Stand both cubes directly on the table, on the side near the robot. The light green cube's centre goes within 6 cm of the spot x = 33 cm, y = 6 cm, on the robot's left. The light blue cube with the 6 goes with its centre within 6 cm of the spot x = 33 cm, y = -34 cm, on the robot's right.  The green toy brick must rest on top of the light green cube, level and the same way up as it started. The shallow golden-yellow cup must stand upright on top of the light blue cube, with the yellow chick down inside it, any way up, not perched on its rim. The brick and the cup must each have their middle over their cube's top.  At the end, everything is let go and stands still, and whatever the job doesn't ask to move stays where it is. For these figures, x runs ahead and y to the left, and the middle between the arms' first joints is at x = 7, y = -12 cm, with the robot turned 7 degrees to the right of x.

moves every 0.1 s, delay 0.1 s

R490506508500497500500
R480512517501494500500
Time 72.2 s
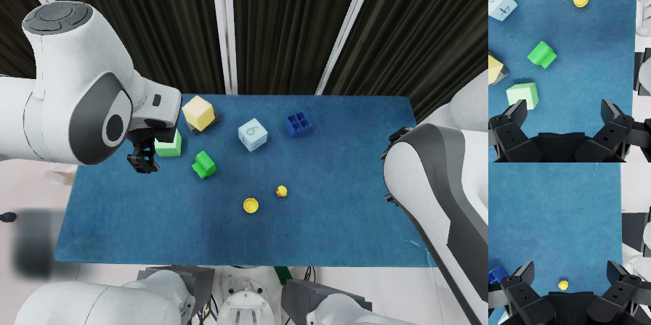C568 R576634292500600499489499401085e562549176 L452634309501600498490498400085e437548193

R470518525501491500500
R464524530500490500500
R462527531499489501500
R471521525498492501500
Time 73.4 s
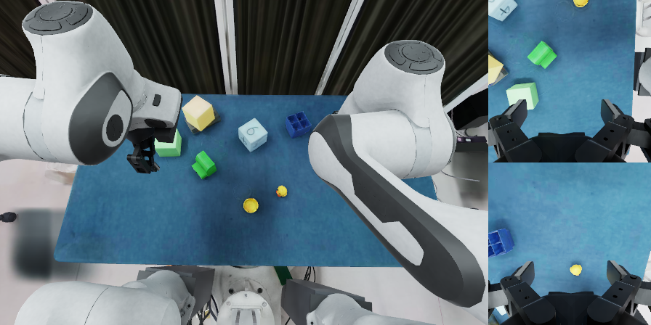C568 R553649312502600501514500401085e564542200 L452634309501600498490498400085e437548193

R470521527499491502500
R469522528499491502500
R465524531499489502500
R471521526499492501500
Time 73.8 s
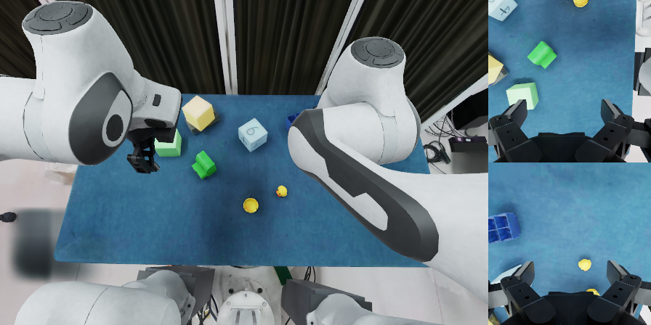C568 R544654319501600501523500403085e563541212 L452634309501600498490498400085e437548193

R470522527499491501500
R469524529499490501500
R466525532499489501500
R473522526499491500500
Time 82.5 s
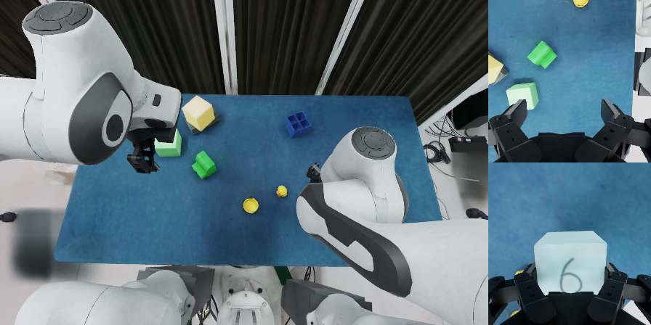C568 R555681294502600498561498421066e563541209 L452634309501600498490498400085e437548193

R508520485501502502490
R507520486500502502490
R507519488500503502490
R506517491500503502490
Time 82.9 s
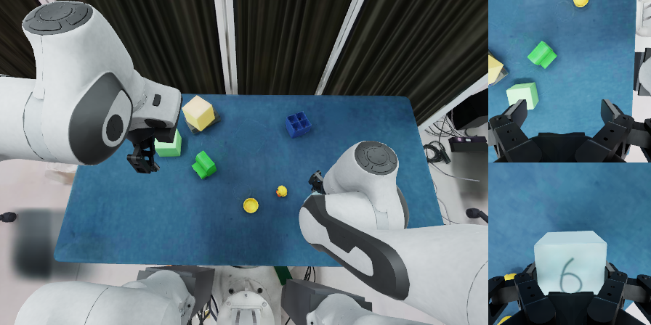C568 R556686291502600500561499421065e563541211 L452634309501600498490498400085e437548193

R505515493
R504514494
R504514494
R504514494
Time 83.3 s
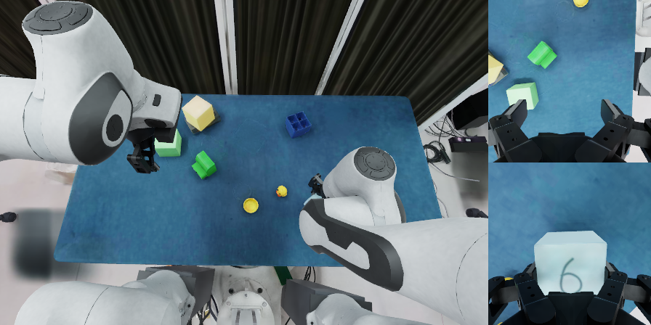C568 R557690290501600500560500420065e563541216 L452634309501600498490498400085e437548193

R504512494
R504509494
R504506494
R504503495
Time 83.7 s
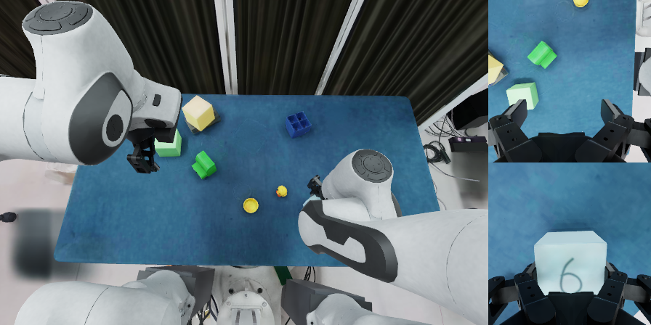C568 R557693290501600500560500420065e563541219 L452634309501600498490498400085e437548193

R504502495
R504502496
R503502496
R503502496
R503502495
R503502495
R502501496
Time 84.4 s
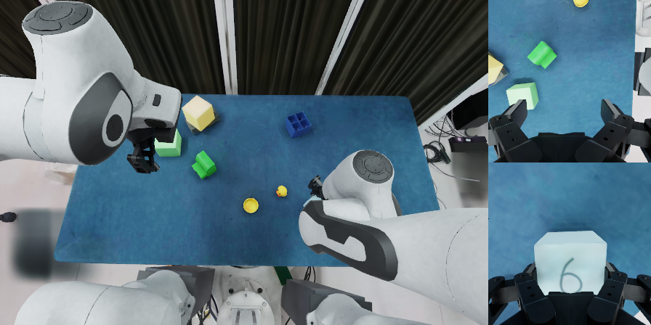C568 R557693290501600500560500420065e563541219 L452634309501600498490498400085e437548193

R502501497
R501500497
R501500497
R501500497
R501500497
R501500497
R501500498
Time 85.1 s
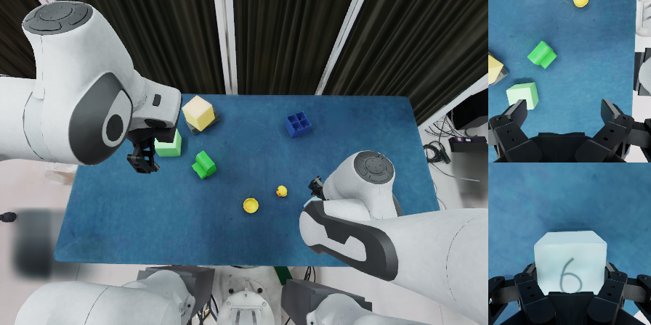C568 R558693289500600500559500419065e563541219 L452634309501600498490498400085e437548193

hold
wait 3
R500502499 L498505504501500500500
R500504499 L496510508502499501500
R500505499 L492519515502499502500
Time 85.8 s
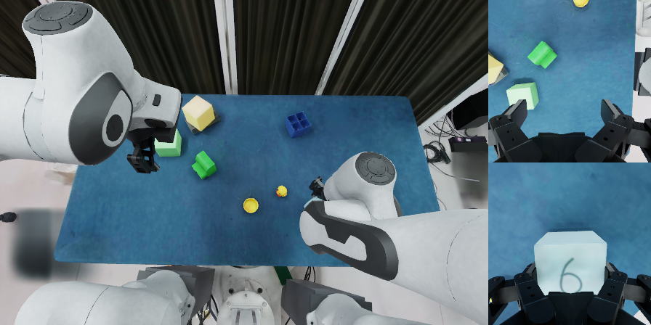C568 R558693289500600500559500419065e563541219 L453633309501600498490499400085e437548193

R500505500 L489528520501498503500
R500505500499500500519 L485537525500497504500
R500504501499500500519 L483542528500497504500
R500503501499500500519 L483544529499496505500
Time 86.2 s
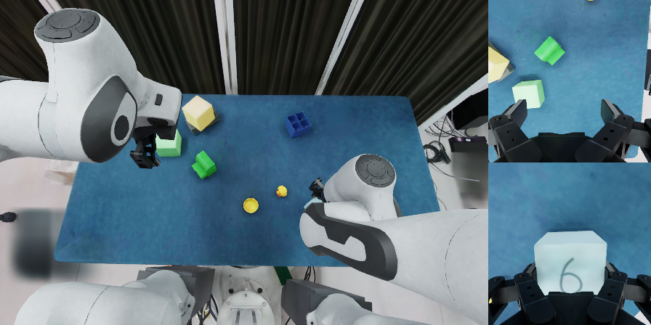C568 R558694289500600500559500419069e563541220 L450639315500600501491501400085e438546198

R500501501499500500513 L483544530499496505500
R500488502499499500505 L483543530499496505500
R499475502 L484542531499496505500
R495461501 L485538529499496505500
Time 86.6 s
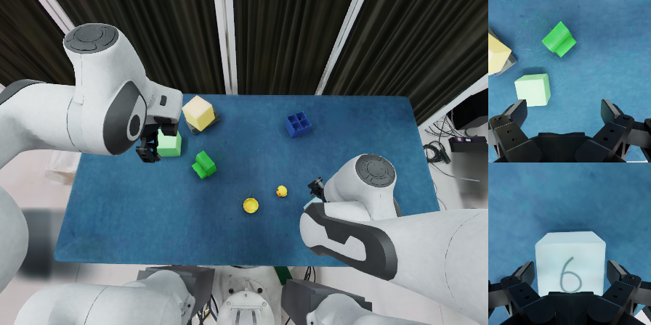C568 R558694289500600500559500419084e563541218 L446651322496600501494501400085e440543211

R491450501499501500500 L487534528499497505500
R488446500 L488530526499497504500
R474456499500502500500 L489528525499497504500
R462468498 L489528525500497504500
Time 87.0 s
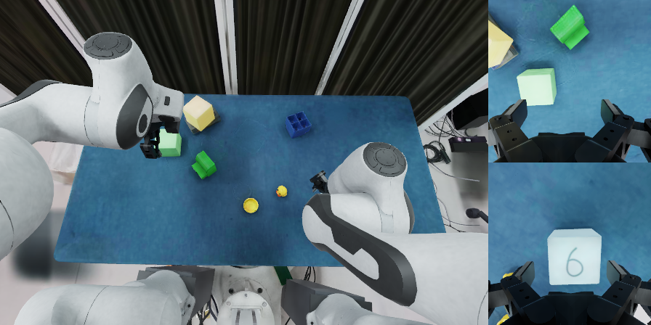C568 R556681290499600500559501419084e563541205 L442661329492600501496500400085e441541224

R453479497499503499500 L490528524500497504500
R449491497498504499500 L490529524500497504500
R448500498497505499500 L491530523499497504500
R448505499497505499500 L491530523499497504500
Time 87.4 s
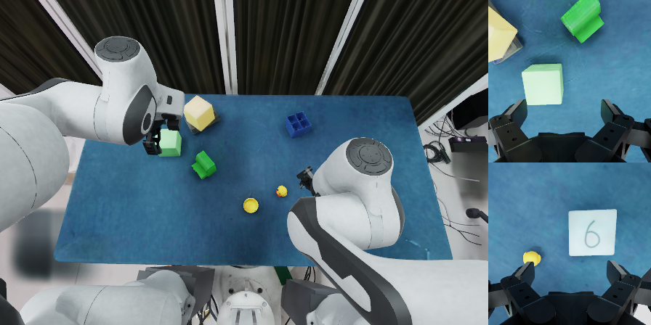C568 R545677290499600503558503419084e563542199 L440667334490599501498501400085e441541233

R448512501496505499500 L492530522499497503500
R447516503497505499500 L492529522500497503500
R447519504497505500500 L492528521500497503500
R446523504497505500495 L493526518500498503500
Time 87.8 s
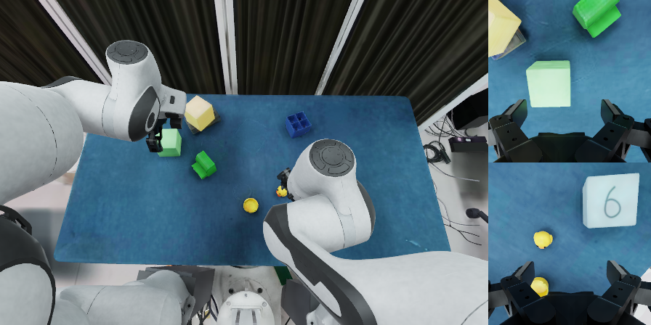C568 R532679290500600502556502417084e561541204 L437674338487599500500500400085e441542243

R446526504497505500495 L494524516500498503500
R448526505498505500495 L495522515500498502500
R460521504498504500500 L496517512
R466520504498503499500 L496515510
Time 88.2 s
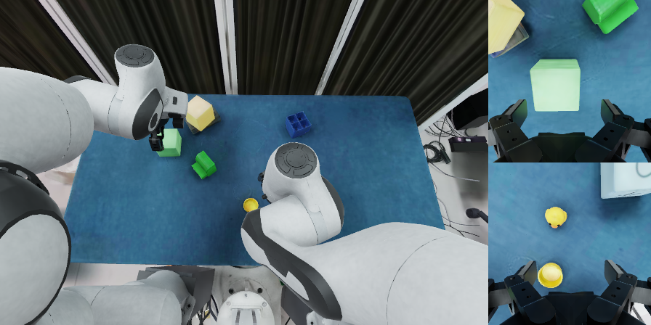C568 R518685290499600501553501415079e556542216 L436680342485599499501499400085e441544250

R470519504499503499500 L496513509
R471518504499503499500 L496512508
R473517503 L497511507
R476515503 L497510506
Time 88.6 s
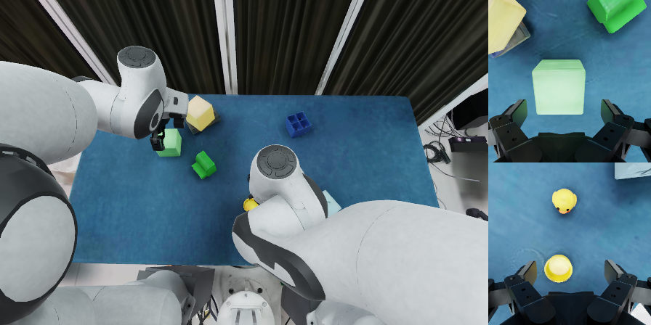C568 R512689291499600500551501414079e554543224 L436682343485599499501499400085e441545253

R479514503 L497509506
R482512502 L497507505
R484512502 L497506505
R485511501 L497506505
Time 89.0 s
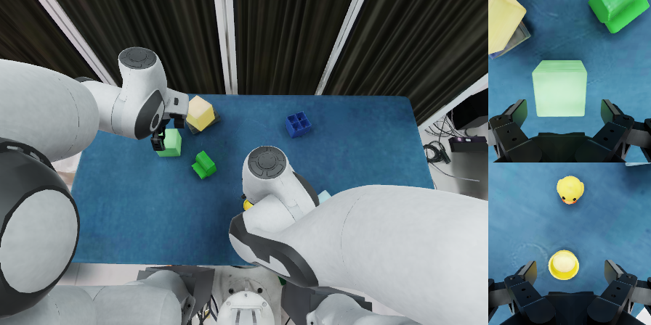C568 R509692292499600500551500414079e553544230 L436682343485599499501499400085e441545254

R485511501 L497506505
R486510501 L497506505
R488508501 L497506504
R490506502 L497506504
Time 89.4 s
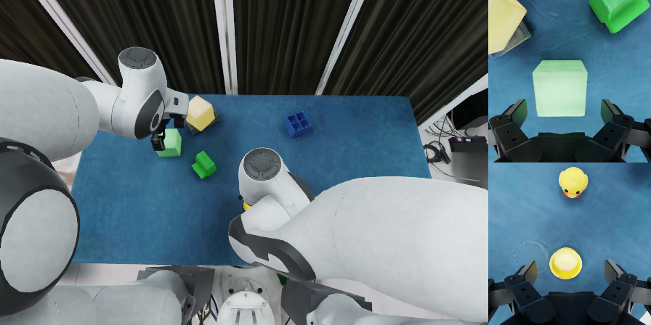C568 R507695291499600499551500414079e552545233 L436683343485599499502499400085e441545254

R491504502 L498505504
R492503502 L498504503
R493502502 L499504503
R493502502 L499504503
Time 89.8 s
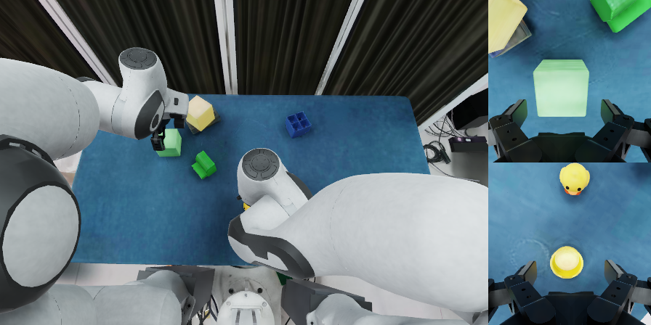C568 R506695291499600499551500414079e552545234 L435683343485599499502499400085e441546254

R493502502 L499504503
R493502502 L499503503
R493502502 L499503503
R493502501 L499503502
R494502501 L499503502
R497502501 L499502502
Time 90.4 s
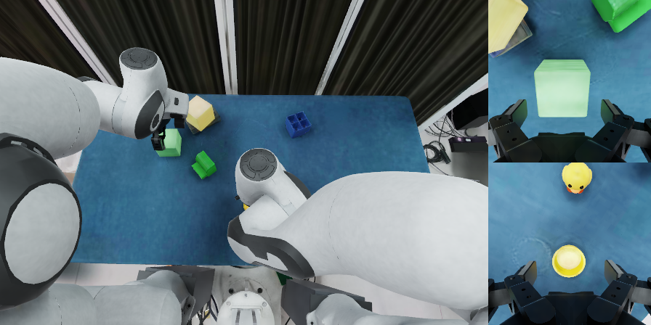C568 R505695292499600500551500414079e552545235 L435683344485599499502500400085e441546255

R499502501 L499502502
L499502502
L499502501
L499502501
L499502501
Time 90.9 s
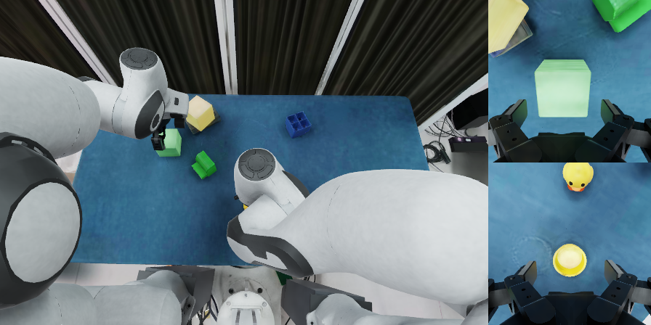C568 R505696292499600499551500414079e552546236 L435684344485599499502500400085e441546255

hold
hold
hold
hold
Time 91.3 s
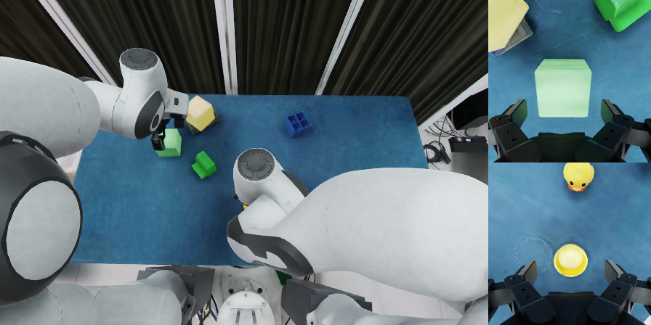C568 R504696292500600500550500413079e552546236 L435684344485599499502500400085e441546255

hold
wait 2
R498505500 L500507503
R495510501 L499515506
R495516501 L499523505
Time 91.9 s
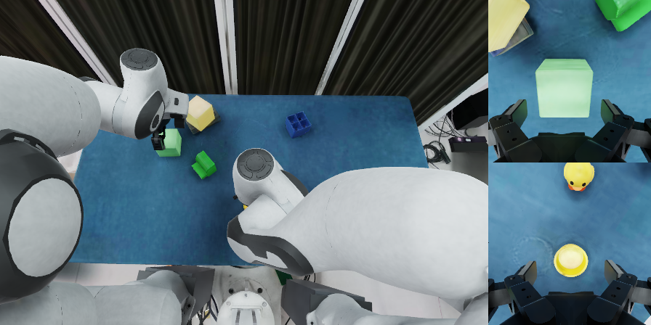C568 R504697292500600500550500414079e551546237 L435685345484599500502500400085e441547257

R496520501 L499529503
R496519501 L499527502
R497517501 L499523502
R496511502 L498514502
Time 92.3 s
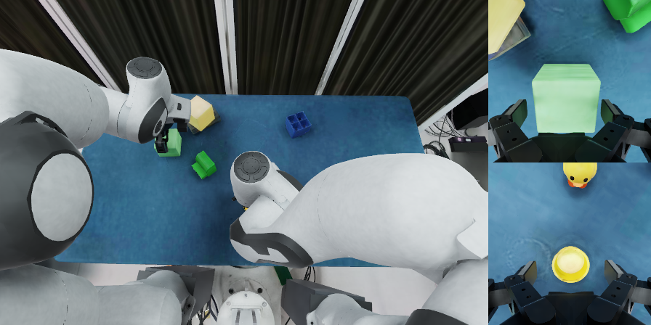C568 R504702292501600499550498414079e550548242 L435693345485599499502500400085e440549262

R496506502 L497506502
R496502502501501501460 L497501502500501501460
R496500502501501501460 L497499502501501501460
R497500502501501501460 L497498501500500501460
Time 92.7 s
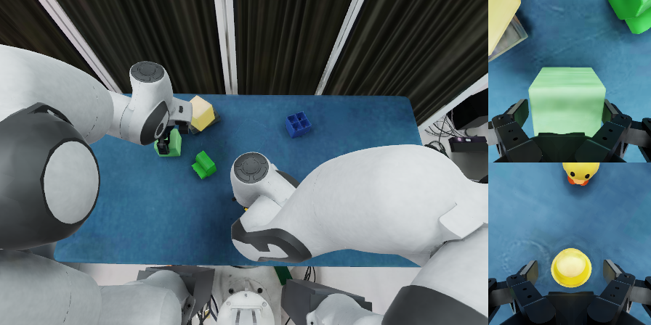C568 R504703292501600498550498413068e550549244 L435695345485599499501500400073e440550265

R497500501501500502460 L498499500500500500460
R498500501501500501460 L498499499500500500460
R498500501501500501460 L498499499500500500460
R498501501501500501460 L498488496500500500460
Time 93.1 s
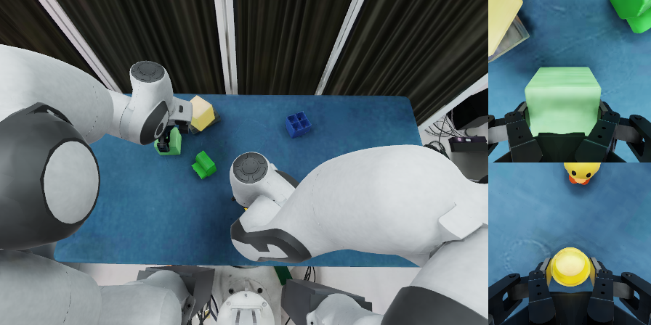C568 R504703292501600499550498413043e549549244 L435695346484599500501500400065e440550265

R499501500501500502460 L498477493
R503489498501500502460 L502460486500493500490
R508478496 L506444477499486500490
R519468496 L512445464499483500490
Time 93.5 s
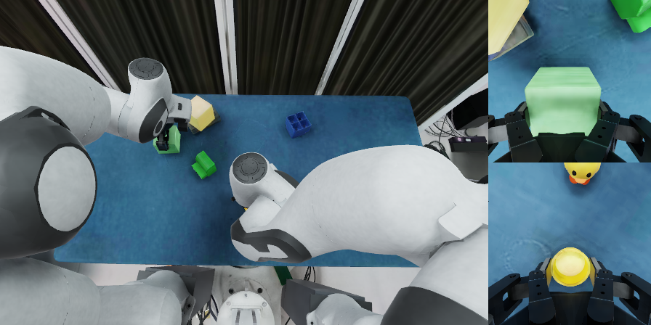C568 R503703292501600499549498413043e550549243 L435691346484599500505501400065e441549262

R531460495 L519452454499482500490
R541457494 L524463447499483499490
R547458492 L525477442499484499490
R549461490 L525485441499484498490
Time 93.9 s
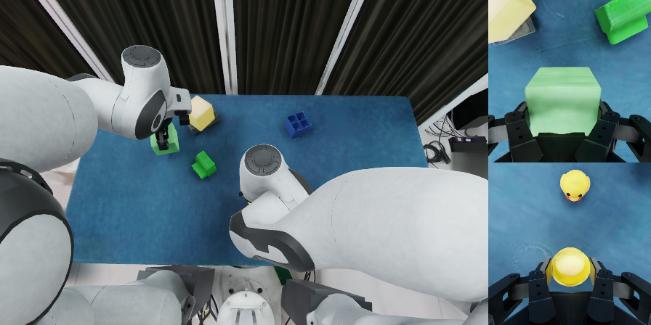C568 R510693293499600499548499412043e553545232 L439678337483599498524502403065e442543247

R550464489 L524491441498484498490
R551467489 L524495441498484498490
R552469490 L524498442499484499490
R552471490 L524500443499484499490
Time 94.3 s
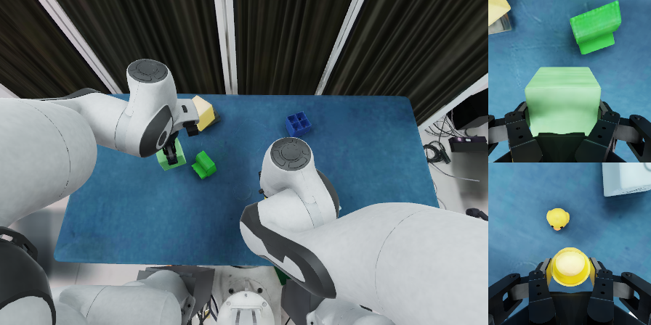C568 R523684292500600499549499413043e557542217 L445678325485599495539501408065e443542237

R552473490 L524503443499484499490
R552475490 L523505444499484499490
R551477490 L522507445499484499490
R551483489 L521510447500484499490
